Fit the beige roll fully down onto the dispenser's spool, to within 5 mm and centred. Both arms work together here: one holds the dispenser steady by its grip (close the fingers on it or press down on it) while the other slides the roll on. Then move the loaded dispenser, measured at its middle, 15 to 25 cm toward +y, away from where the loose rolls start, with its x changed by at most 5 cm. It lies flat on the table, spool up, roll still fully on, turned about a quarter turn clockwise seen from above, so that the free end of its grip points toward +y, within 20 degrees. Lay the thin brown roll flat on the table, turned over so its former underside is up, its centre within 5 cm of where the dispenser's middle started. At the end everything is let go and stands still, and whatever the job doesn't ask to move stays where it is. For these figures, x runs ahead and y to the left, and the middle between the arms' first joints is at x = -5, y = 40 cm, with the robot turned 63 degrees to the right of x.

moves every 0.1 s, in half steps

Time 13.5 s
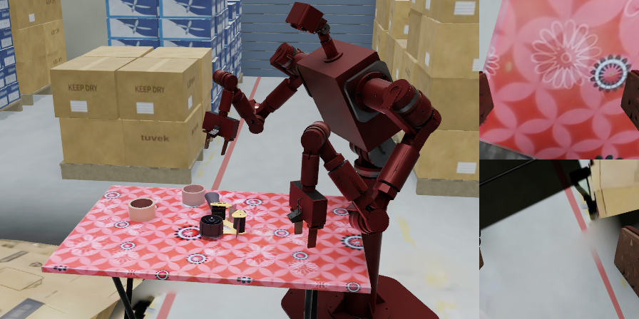C521 R475693796477597489416486552074e519677841 L547690600498600500466499594074e593673596

R501502504e504500506
R498508516e511498523
R498516533496502499500e523494547
R499520549494502498500e537488569
R502520565494502498500e545478587
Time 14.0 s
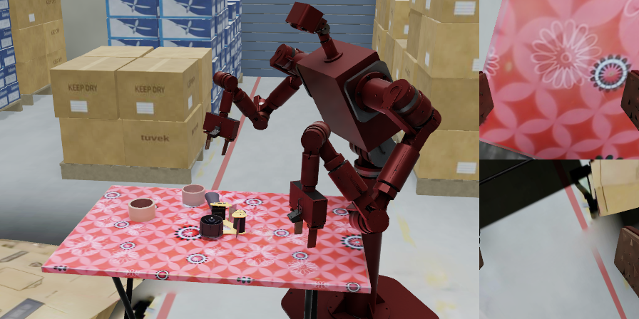C521 R476696805478597486416488553074e525674852 L547690600498600500466499594074e593673596

R505516574494502498500e553464600
R507508581494504498500e558448610
R505496585492504499500e562428616
R502480582491502501500e562406616
R499462574490502503500e554384609
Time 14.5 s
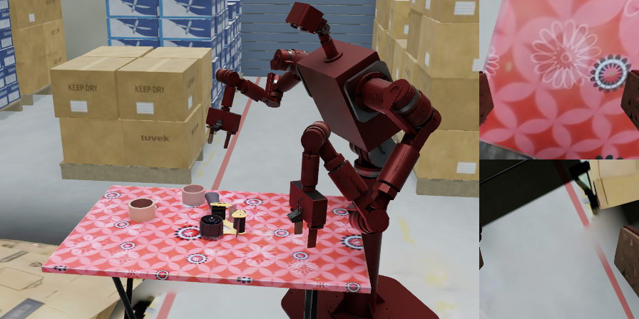C521 R477694825478595479417493555074e540655881 L547690600498600500466499594074e593673596

R493444559490502505500e542366596
R486428539489500507500e526350582
R479418516489498507500e507342562
R471412487486496503500e485340541
R463412461484494503500e463342519
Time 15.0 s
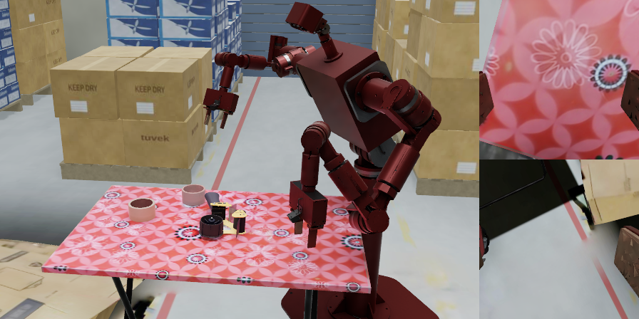C521 R472673828474590466416496554074e542616899 L547690600498600500466499594074e593673596

R459414436483492505500e451352499
R462428416483492500500e436368483
R463434403483494500500e429386468
R470448395484494498500e426408458
R474460395482494496500e428426452
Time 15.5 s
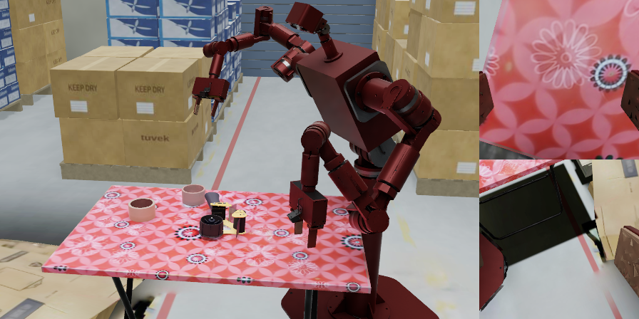C521 R464656803478583449412506548074e526585893 L547690600498600500466499594074e593673596

R480470403485496495500e434444453
R486480421489498496500e447462459
R490486441491498497500e462476469
R491492465494498498500e477488481
R494496487e492496493
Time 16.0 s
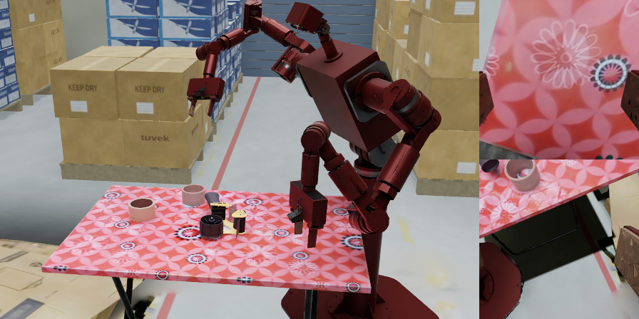C521 R462652786483579441412514545074e515576884 L547690600498600500466499594074e593673596

R496498501
R493498502
R494496500
R496496501
R496498501
R496498501
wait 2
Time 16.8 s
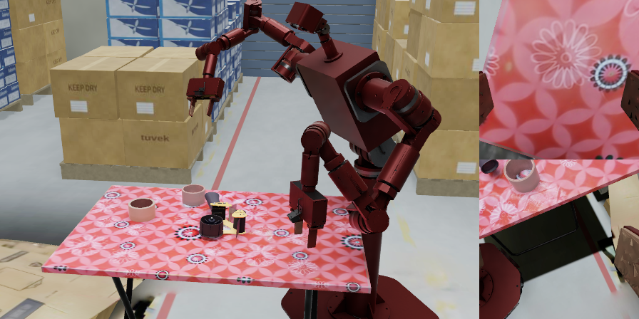C521 R462652786482579441412514545074e513576883 L547690600498600500466499594074e593673596

hold
R489502500501502503500e493496495
R458506498509506505500e474488478
R419510489516508510500e448480451
R386512473520510516500e425476426
R368516448520512520500e407482400
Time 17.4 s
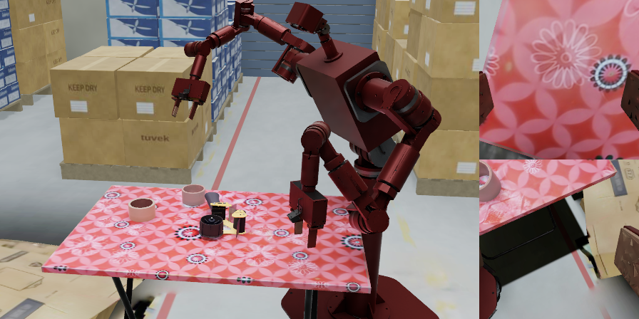C521 R441653782470583453415499553074e502573870 L547690600498600500466499594074e593673596

R362520411516510521500e397500375
R368530371510508521500e394522353
R386540333503508520500e402546337
R419556307495508515500e417572329
R455570290488506510500e439592329
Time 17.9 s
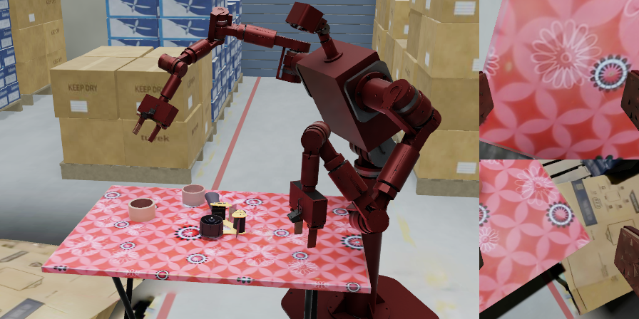C521 R410664741451577459423484562074e478583831 L547690600498600500466499594074e593673596

R487582291482508504500e464604336
R519588307480508497500e489606349
R542588332481508493500e507600369
R548578368484510492500e519584396
R543560405488508491500e521562425
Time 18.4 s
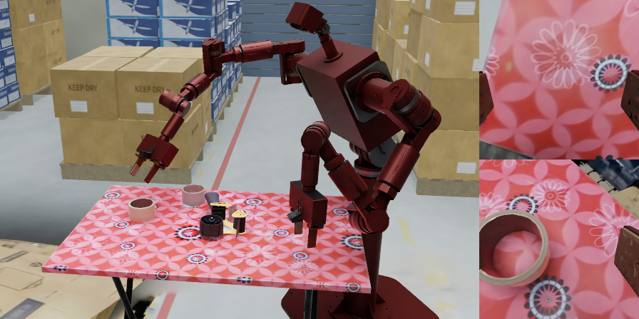C521 R416685697449571451429498571074e475607796 L547690600498600500466499594074e593673596

R531536443493502495500e514536456
R514512480e505512485
hold
hold
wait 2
L497500503e497500501
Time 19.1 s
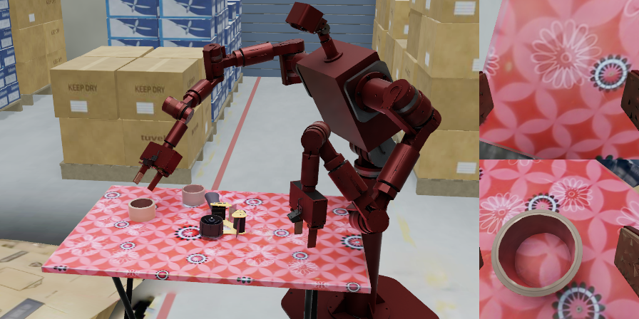C521 R419687691450570450429500571074e477611791 L547690600498600500466499594074e592672596

L484500513502498501500e490496503
L467500526503494503500e481494506
L453498540505492504500e471490509
L442498553508492503500e462486510
L433498567508490503500e455482513
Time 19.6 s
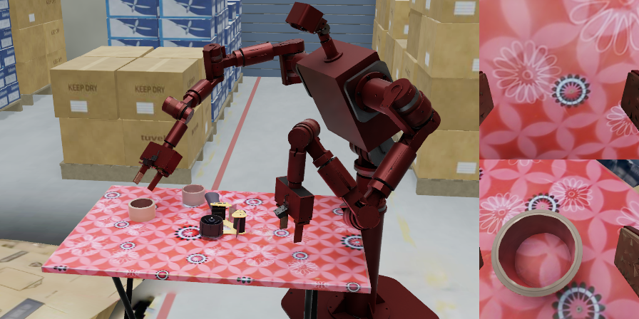C521 R419687691450570450429500571074e477611791 L536690610496600505458494591074e585670598

L429496578507486505500e449478518
L425492588509484503500e446474521
L425492594510482502500e441468521
L425490600508480501500e440464525
L430490604508478501500e438460529
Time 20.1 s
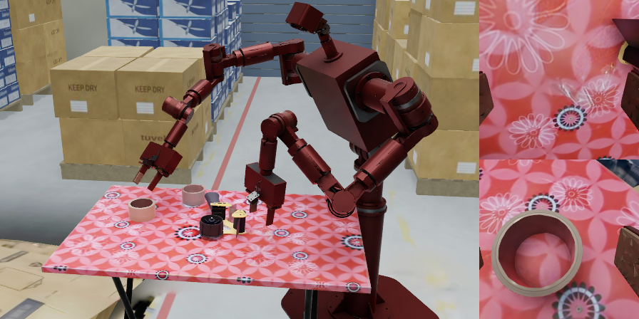C521 R419687691450570450429500571074e477611791 L516688636493599512442486580074e570662604

L436490606509476499500e442456530
L441490604507474498500e442452532
L444492601505472498500e445450533
L451494595505470498500e449448535
L455492588503468499500e453448534
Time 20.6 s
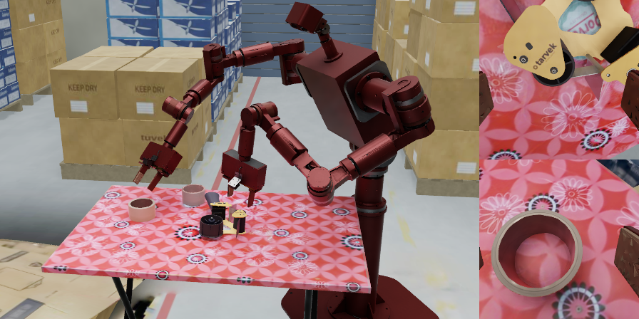C521 R419687691450570450429500571074e477611791 L501687663491598516421484559074e556649612

L458494580503468499500e457448536
L461496571503468499500e464452536
L465498562502470501500e469454533
L466498552502472501500e474458531
L470496542500474500500e478462530
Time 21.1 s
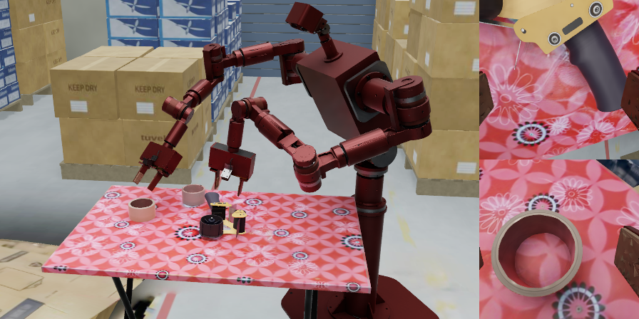C521 R419687691450570450429500571074e477611791 L491686681488598514407484533074e547637621

L475498533499476502500e482468525
L480498527501482503500e487474519
L486498516502488501500e491482514
L490498509500492500500e495488509
L497498503e499494504
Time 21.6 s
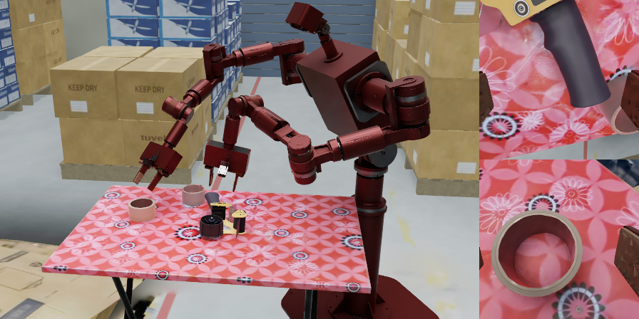C521 R419687691450570450429500571074e477611791 L487686686485598513403483520074e544631625

hold
hold
hold
hold
R493506502500502500460 L495510502500490500494
R487512500500502500460 L490518505500480500494
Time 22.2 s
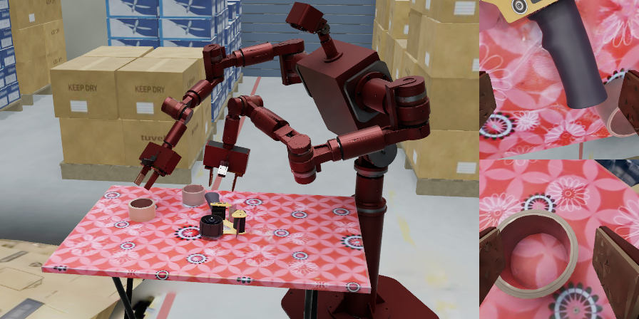C521 R417688692449570450430500572043e477612791 L486687686484598512403483514070e544631626

R485514499501500498482 L489520507500478500500
R485514499501500498492 L490520505500480500500
R487514500 L490520505500480500500e497494508
R488514498 L487520506500478500500e497492509
R487516500 L488518504499480502500
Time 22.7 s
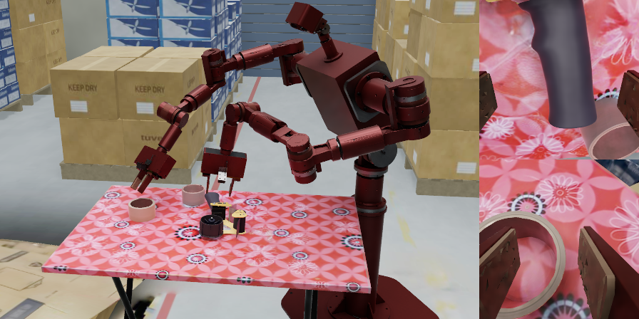C521 R413692692449571451430500572032e479616788 L483692688482598509402483493070e544632630

R487516500 L490518505499480502500
R487514500 L492520504500482500500
R487514500498502499500 L492522504500486500500
R490516498 L492522504500490500500
R492518499 L495522502500492500500
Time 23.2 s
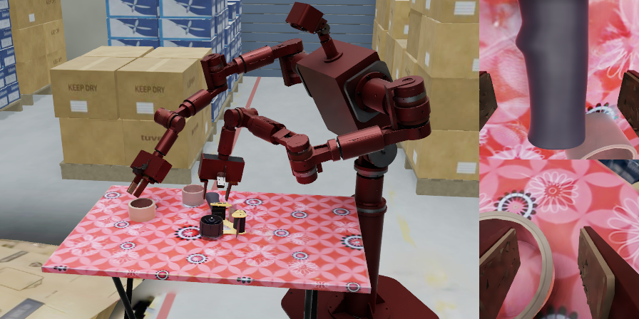C521 R410696692449571451431500572032e480620786 L480698689481598506404482479070e544634634

R494520498 L496522501
R498520499 L496522501
R501520498 L496524501
R501520498 L496524499
R501516498 L498518499
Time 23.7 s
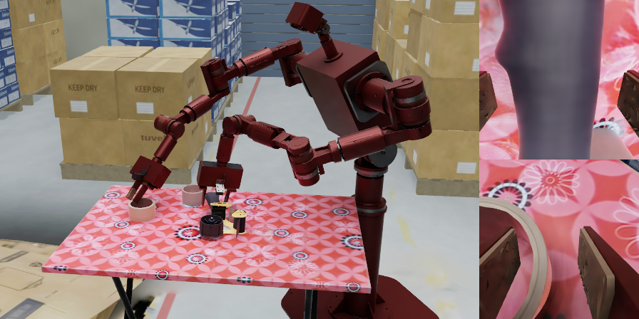C521 R409701692449571451431501572032e482624783 L479704689481598506404482478070e545636636

R500514500 L497512501
R502508501500502500469 L497506501500498500460
R503502499500502500469 L500502500500498500460
R500498500502500501491 L502500501500500500460
R500500500500498500491 L500500500500500500460
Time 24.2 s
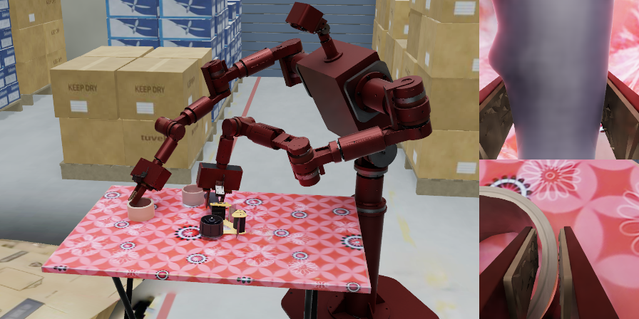C521 R409703692449570451431501573011e483625783 L479705689481598505404482477042e545637636

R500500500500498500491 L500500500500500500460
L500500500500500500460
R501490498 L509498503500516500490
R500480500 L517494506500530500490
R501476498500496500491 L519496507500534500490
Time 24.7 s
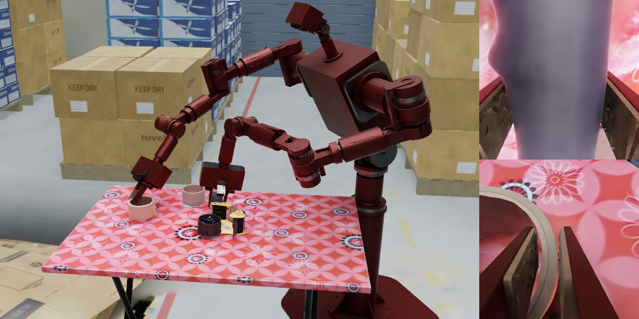C521 R410700691450571450431501572011e482623783 L482705690482598508402483492042e545637634

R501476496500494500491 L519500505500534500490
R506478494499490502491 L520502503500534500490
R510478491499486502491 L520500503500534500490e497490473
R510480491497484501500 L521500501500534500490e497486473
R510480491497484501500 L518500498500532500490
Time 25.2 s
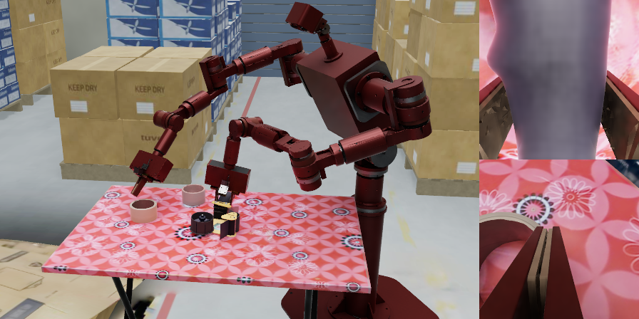C521 R412694689455569444423500563000e480622787 L487705691485598513404483524042e545636628

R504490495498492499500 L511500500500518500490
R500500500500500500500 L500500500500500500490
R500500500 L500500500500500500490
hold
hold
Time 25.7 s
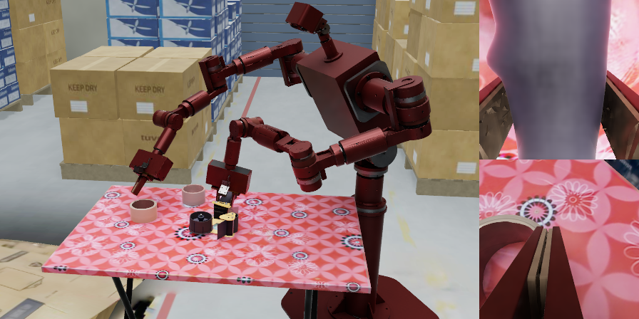C521 R412693689455569443422501563000e480622788 L488705691486598514406482528042e545636627

hold
hold
R497510501501510498530
R497522501501520498530
R500524500502514501510
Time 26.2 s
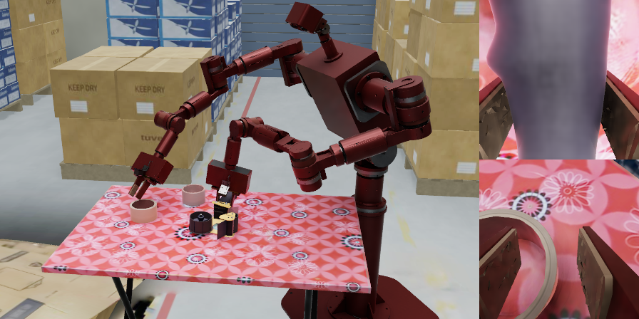C521 R412697689452570448428502569031e481622785 L488705691486598514406482528042e545636627

R500522500502506501500
R500524500
R501526498
R500520500 Le495486496
R502512501 Le496484494
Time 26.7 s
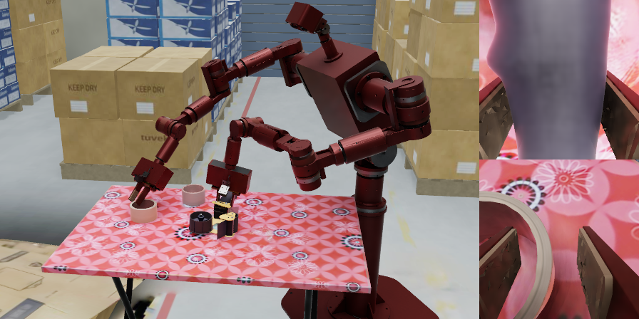C521 R411702690450570449429501571031e483624782 L488705691486598514406482528042e545635627

R502506501500500500470
R500502500500500500470
R500500500500500500492
R500500500500500500492
R500500500500500500492
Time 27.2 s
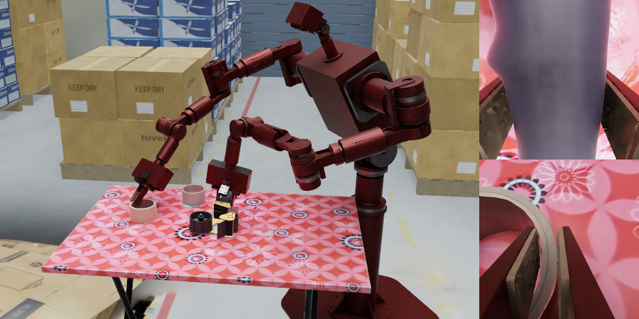C521 R411702690450570449429501571009e483625782 L488705691486598514406482528042e545634626

R500490500 L509500499500516500490
R500480500 L518498498500530500490
R501476498500496500492 L520498497500532500490
R503476497500494500492 L521500495500532500490
R506478494497490501492 L520500492500534500490
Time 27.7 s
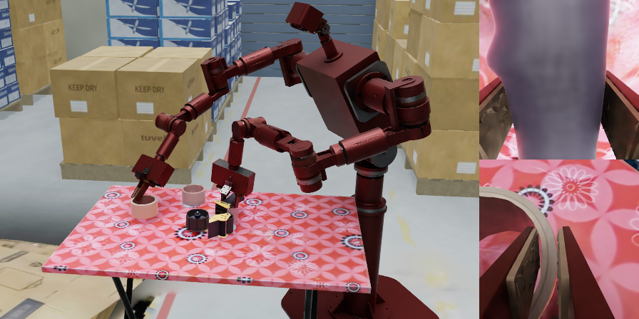C521 R413698689452570447426501568009e481622784 L493705690490598517417482553042e545634622

R508478490497486501492 L520500492500534500490
R509480493498486499492 L519500490500534500490
R510480491497486501492 L517500489500532500490
R504490495500494500492 L510500495500518500490
R504490495500494500492
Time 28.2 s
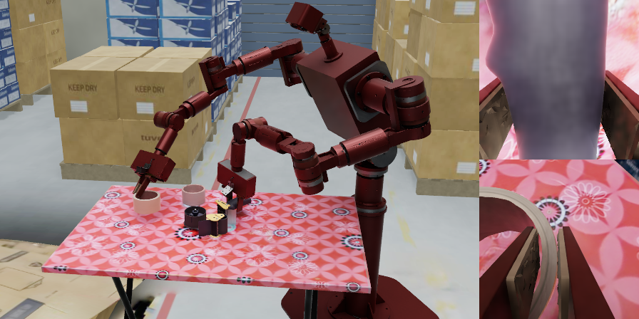C521 R415693687458569441419500559009e480622788 L497705687494598519432482571042e546634619

R509486493497488501492
R506488494498490499492 Le496488499
R504488495500492500492 Le496488499
R506488494500492500492
R506490496498494499492
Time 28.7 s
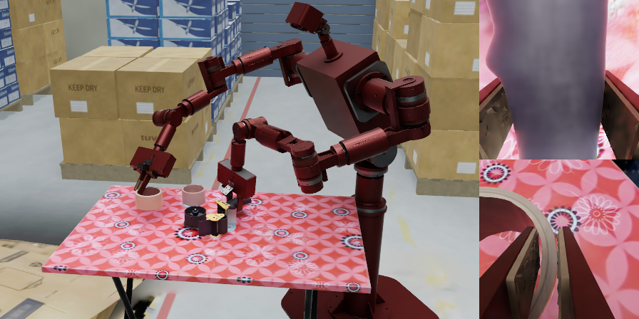C521 R416689685463568437414500551009e480622789 L497705687495598519432482571042e546633618

R506492496498494499492
R504492495500494500492
R504492495500494500492
R503492497499494502492
R503494497
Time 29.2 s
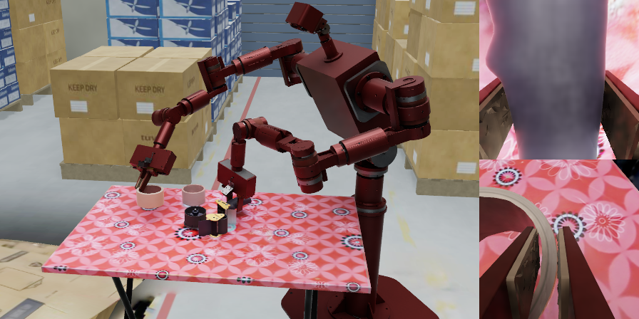C521 R417687684466568435411500546009e480623789 L497705687494598519432482571042e546633618

R503496497498496499492
R503494497
R503496499500498500492
R501496498
R501496498500496500492
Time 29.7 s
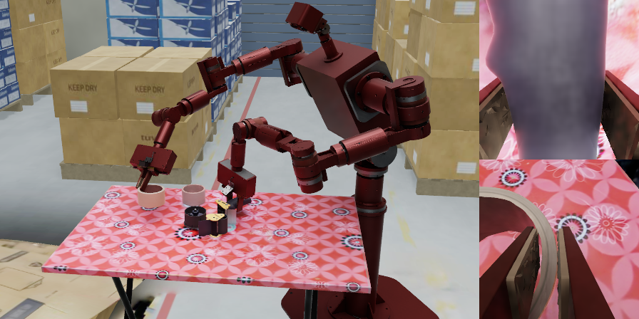C521 R418686683468567433410500543009e480623789 L497705687494598519432482571042e546633618

R503496499
R503496499
R501496498500496500492
R503498499 Le496490499
R503498499 Le496488499
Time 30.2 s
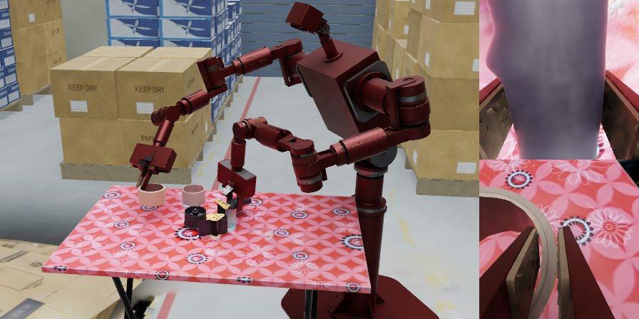C521 R419685682470568433409500541009e480623789 L497705687495598519432482572042e545632618

R503496497500496500492
R503496499
R501496498498498499492
R501496498
hold
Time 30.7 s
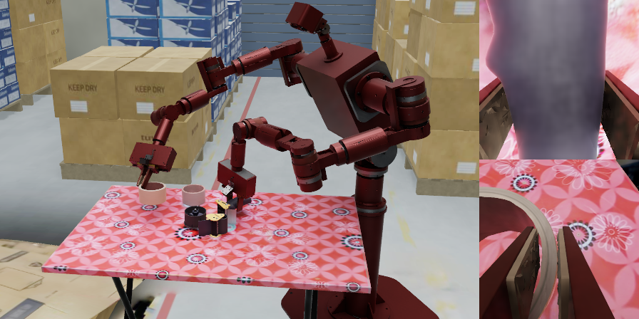C521 R419684682472567431408500538009e480623789 L497705688495598519432482572042e545631618

hold
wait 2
R542492473499486504492e500498500
R638480425497456508492e498490499
R713486412495436507492e497484497
R680498444497450503492e498486499
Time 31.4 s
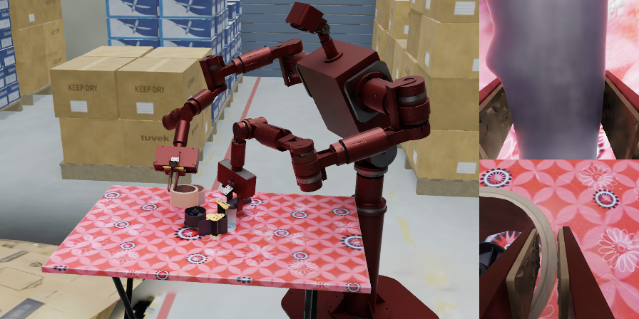C521 R450682669494565424400498506009e479621789 L497705688495598519432482572042e545631618

R576504483500480500492e498494499
R511500498
hold
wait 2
R501500496
R502502494
